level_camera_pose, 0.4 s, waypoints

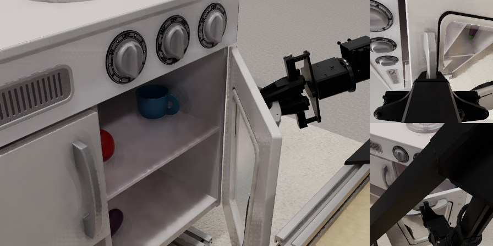R 107 259 513, -95 30 -10, 30 95 4, 13. Camera 510, 0 49 87, 100 0 0
R527565378405530490530595504013

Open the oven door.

R537565383412533464529595514000
